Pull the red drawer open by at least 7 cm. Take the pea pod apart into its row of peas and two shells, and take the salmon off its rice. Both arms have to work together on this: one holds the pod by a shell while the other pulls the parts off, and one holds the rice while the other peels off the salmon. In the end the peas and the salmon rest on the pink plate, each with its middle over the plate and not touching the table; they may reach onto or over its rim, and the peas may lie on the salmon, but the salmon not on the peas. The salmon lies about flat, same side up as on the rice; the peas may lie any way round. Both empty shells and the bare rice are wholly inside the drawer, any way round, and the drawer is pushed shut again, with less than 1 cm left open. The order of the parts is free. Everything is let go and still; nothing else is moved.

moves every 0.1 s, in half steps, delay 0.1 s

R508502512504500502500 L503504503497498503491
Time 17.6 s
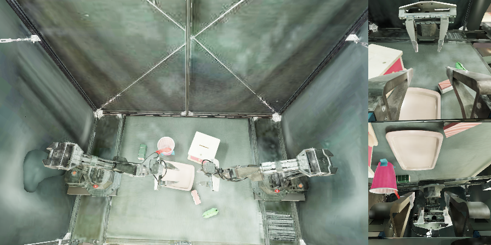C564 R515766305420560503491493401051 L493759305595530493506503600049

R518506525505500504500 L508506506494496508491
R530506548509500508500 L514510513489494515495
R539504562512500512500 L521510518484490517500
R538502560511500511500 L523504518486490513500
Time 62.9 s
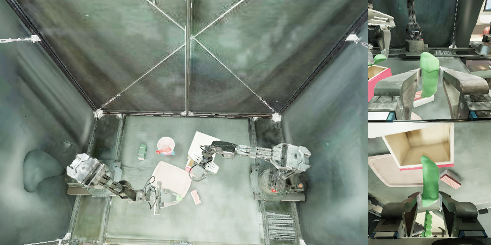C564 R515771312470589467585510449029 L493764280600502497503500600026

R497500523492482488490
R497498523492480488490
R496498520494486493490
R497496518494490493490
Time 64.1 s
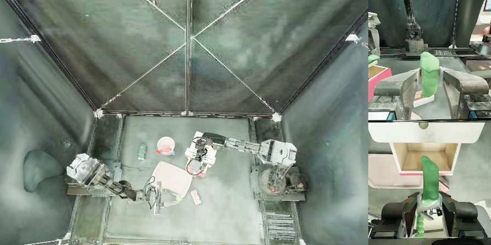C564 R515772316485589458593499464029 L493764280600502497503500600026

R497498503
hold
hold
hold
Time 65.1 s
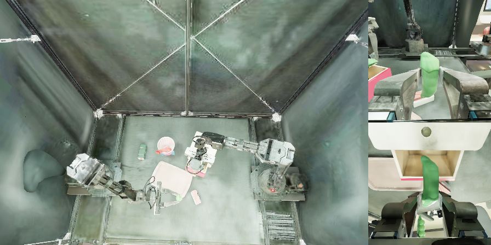C564 R515776318484589457593499464029 L493764280600502497503500600026

R515550520
R519546526
R522542529
R519540526512502492490
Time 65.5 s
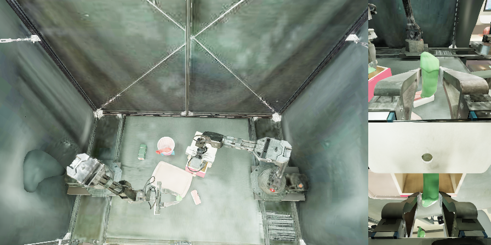C564 R517783323484589457593499464029 L493764280600502497503500600026

R517538520523502488490
R514536508533500484490
R511532496538496482490
R509536489540494482490
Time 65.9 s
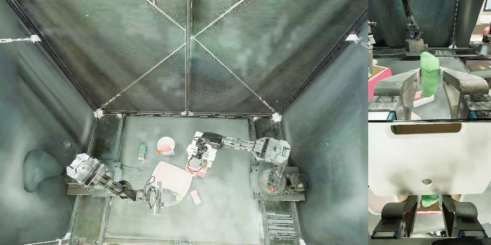C564 R518789327491596474592498461029 L493764280600502497503500600026

R507538490538494482490
R508540492530496485490
R507534494522496490490
R505528498517498492490
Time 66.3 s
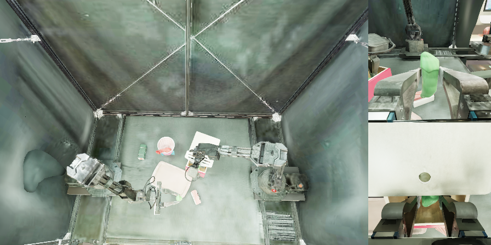C564 R518794327499600493592498462029 L493764280600502497503500600026

R508526497514498493490
R507520494511496496490
R502518494507496499490
R499518497
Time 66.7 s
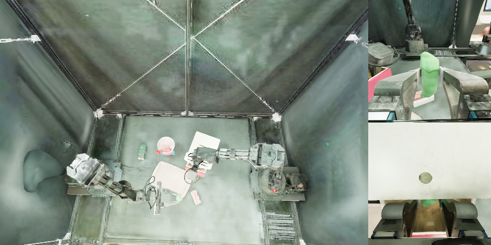C564 R518797327501600498592499462029 L493764280600502497503500600026

R499518497504498500490
R500514496
R502510494
R503504493
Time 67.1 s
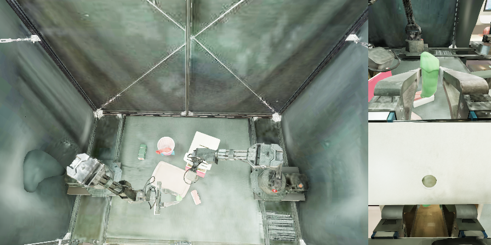C564 R517799328500600499592499462029 L493764280600502497503500600026

R503504493
R503504493
R505504493
R506502496
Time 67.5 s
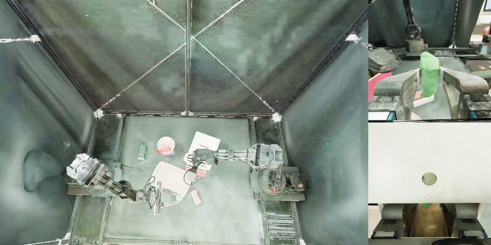C564 R518799327501600500593499463029 L493764280600502497503500600026

hold
hold
hold
hold
R500500500500500500514
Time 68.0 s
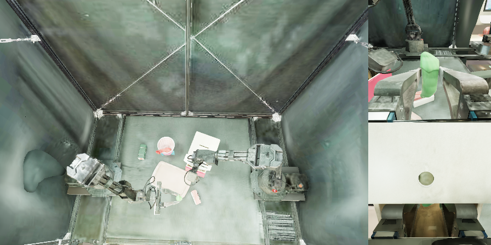C564 R518799327501600500593499463030 L493764280600502497503500600026

R500500500500500500506
hold
hold
hold
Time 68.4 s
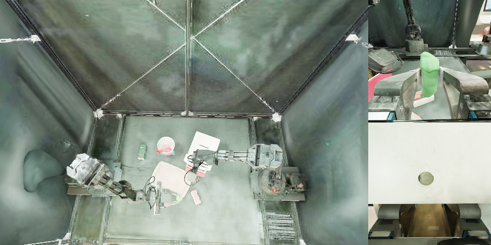C564 R518799327501600500593499463035 L493764280600502497503500600026

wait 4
R500498500
R500496500
R500480500
R500464500
R496432500
R493406501
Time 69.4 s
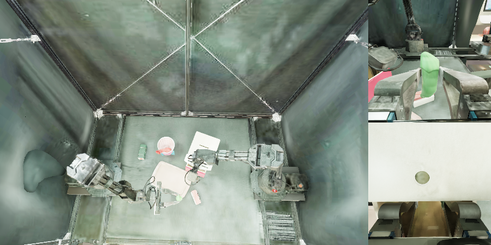C564 R519796327503600500593497463035 L493764280600502497503500600026

R490400498501502509500
R488402493501504513500
R486428483501510522500
R484450476500516530500
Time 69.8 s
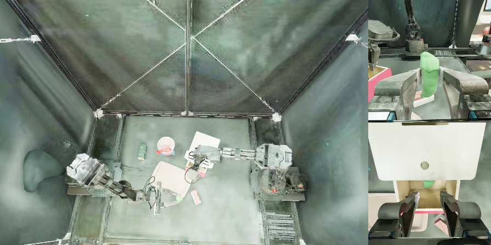C564 R518781326497600500591503460035 L493764280600502497503500600026

R485470470497518538500
R488484467496518540500
R486488466496520540500
R487490464494520539500
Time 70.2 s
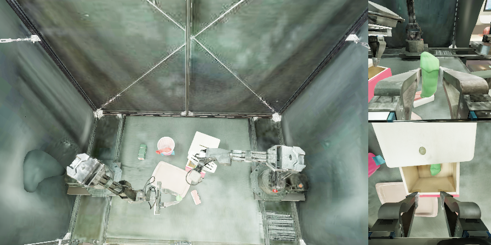C564 R516777320472596502581525447035 L493764280600502497503500600026

R485492463492520540500
R486490466490520539500
R486490466488520538500
R486490466486520538500
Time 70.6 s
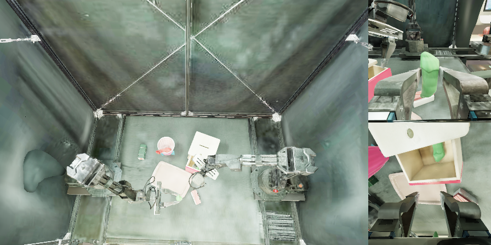C564 R514776314451587501566538436035 L493764280600502497503500600026

R485490463485518539500
R485492463483518539500
R487492464482518538500
R487492464480518537500
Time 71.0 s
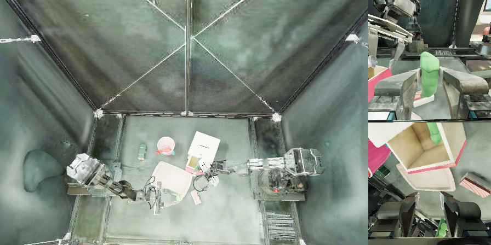C564 R512775308435576501551545426035 L493764280600502497503500600026

R485490463478518536500
R485490463476516535500
R485490463476514535500
R487492464474514535500
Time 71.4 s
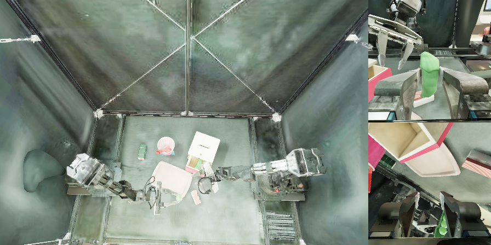C564 R510774302420559499532542415035 L493764280600502497503500600026

R488494462475512533500
R489498460473510532500
R488500458471508531500
R487500460471508531500
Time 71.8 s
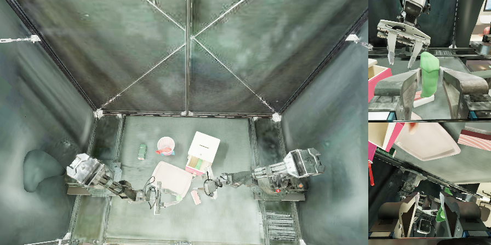C564 R508771294409541497518533407035 L493764280600502497503500600026

R487500460471508531500
R489500460472506529500
R492502464473504528500
R493502466476502525500
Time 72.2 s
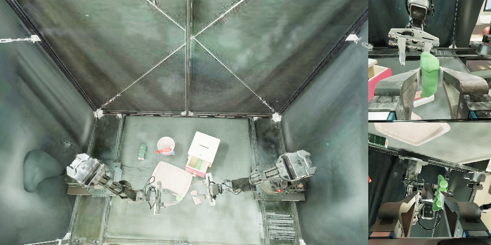C564 R505770286402520495508516402035 L493764280600502497503500600026

R495504476482502521500
R496504479486502518500
R496506485487502514500
R496506483488500512500
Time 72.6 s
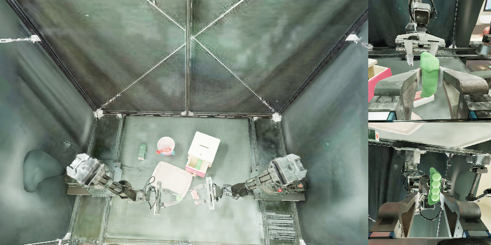C564 R504769283401509495506509401035 L493764280600502497503500600026

R496504485488500512500
R494500489493500510500
R494502489494500508500
R493500486492500509500
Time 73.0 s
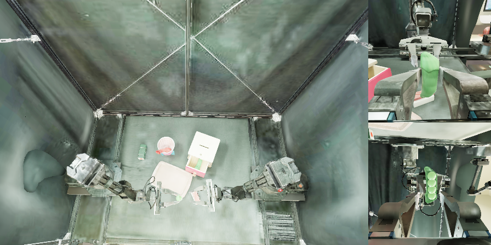C564 R504769281400503495505504400035 L493764280600502497503500600025

R493500491494500508500
R496502494
R496502498
R494502498
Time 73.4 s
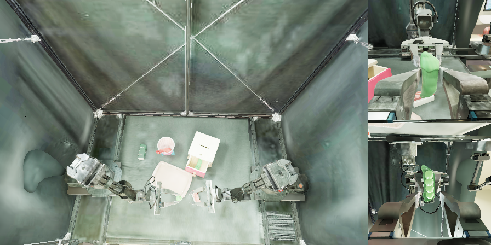C564 R504769280400500495505501400035 L493764280600502497503500600025

R496502500
R496504498
R496502498
hold
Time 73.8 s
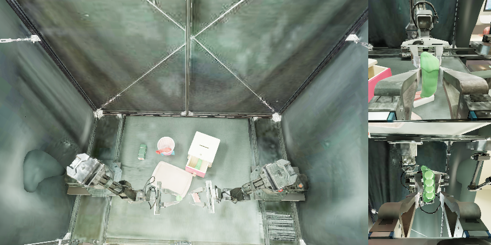C564 R503769280400499495505501400035 L493764280600502497503500600025

hold
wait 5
R496500500
R487500501
R478502499
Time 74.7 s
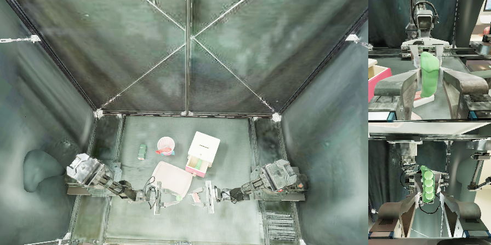C564 R502769279400499494506501400035 L493764280600502497503500600025

R472502503503500499500
R480504507
R479502508
R478500506
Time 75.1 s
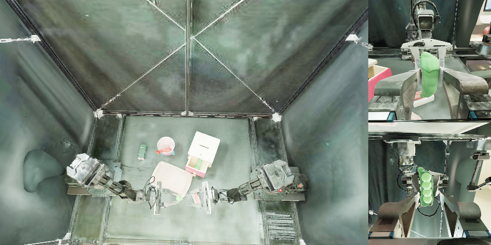C564 R498769278400499494506501400035 L493764280600502497503500600025

R481500505
R486502507
R486500507
R484500506
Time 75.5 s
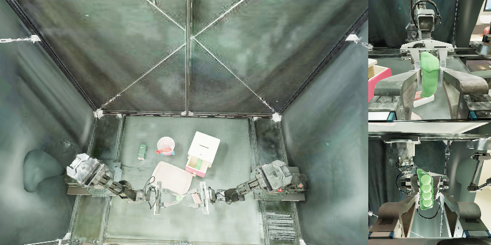C564 R496769278400499493507501400035 L493764280600502497503500600025

R484502506
R487500505
R490500509
R493500510
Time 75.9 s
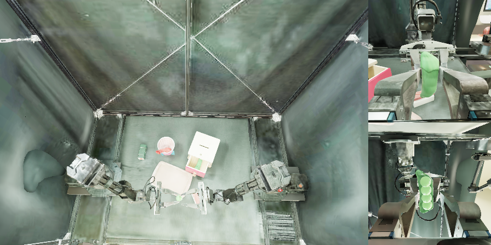C564 R494770278400499493507501400035 L493764280600502497503500600025

R496500509
R497500507
R497500507
R497500507
R498500504
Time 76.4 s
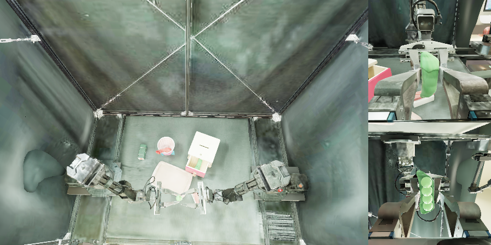C564 R493770279400499494506501400035 L493764280600502497503500600025

hold
hold
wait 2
R499498502502500501471
R498496504502500501471
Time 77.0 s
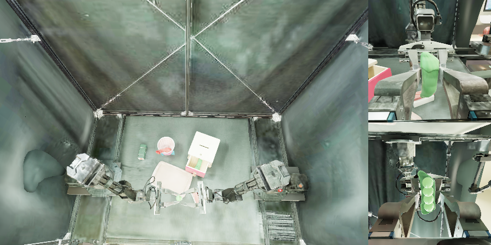C564 R493770279400499494506502400020 L493764280600502497503500600025

R498496504500500500484
R502496501500500500489
R502498501500500500489
R502496501500500500489
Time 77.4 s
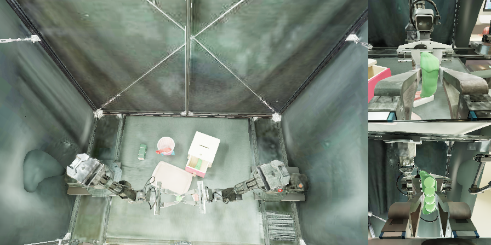C564 R493770279400500494506503400017 L493765279600502497503500600025

R502496501
hold
R500496500
hold
hold
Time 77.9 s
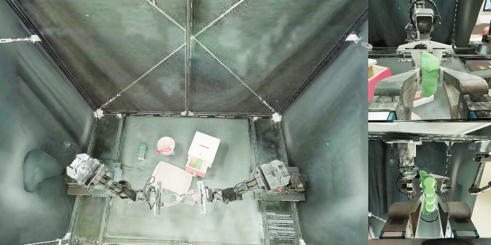C564 R493770279400500494506503400017 L493764279600502497503500600025

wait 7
R503498499 L497500503
R506500501 L495500502
R516500503 L482500501
R529500504 L471500501
R534510506501500492490 L459492495504498506490
R534518508501498483490 L452486486508496512490
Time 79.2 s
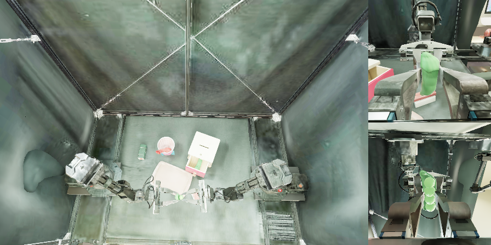C564 R497769281400501495505503400017 L489763281600504499501498600025

R519528511502498470490 L459464480507496520490
R507536520505498463490 L464456478504494530490
R501542529506500457490 L469448476497500533490
R495542533506500455490 L474444469489504535490
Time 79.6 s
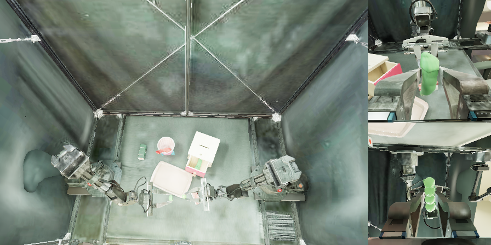C564 R499774284403523494507503400017 L482756279598522503499492600025

R489536530506500455490 L481452472486508527490
R488534528506498455490 L488462473484508522490
R487530529507498457490 L494474478488506512490
R487530529507498457490 L500482485491504505490
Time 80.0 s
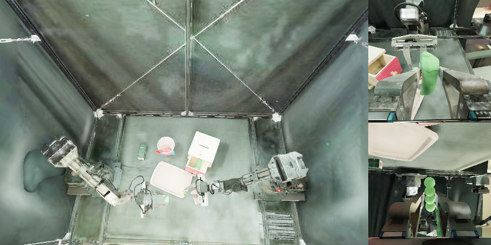C564 R498779289412548494509505401017 L479751276594534499502498600025

R488530528506496457490 L503486488494504499490
R489528526506496457490 L505488489
R487528529506496457490 L506490492
R488532528506496455490 L507492494
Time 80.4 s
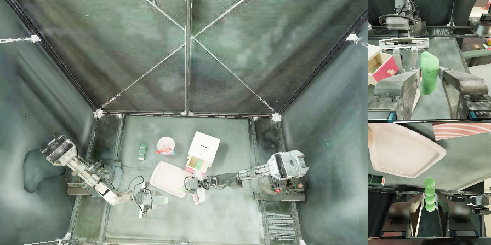C564 R496783294428569494514506401017 L479751275594534497503500600025

R490538528506496455490 L507492494
R491538527506496455490 L504492495
R491536527504496454490 L503494497
R491536527504494454490 L503498497
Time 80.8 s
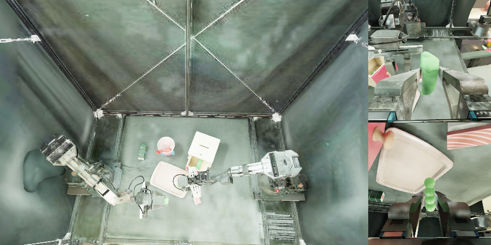C564 R495786298446584494518505402017 L480750275594533496504500600025

R492534525506494457490
R492530523503494462490
R495526517502496470490
R494522515502498475490
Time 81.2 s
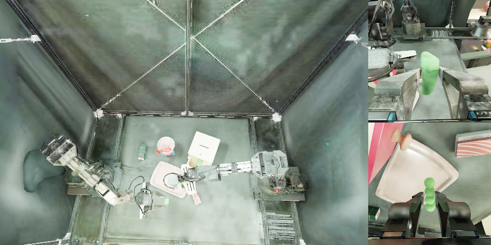C564 R494790302467594495523503403017 L480750275594533496504500600025

R493520512503498477490
R493518512503498477490
R497518512502498481490
R497516512501498483490
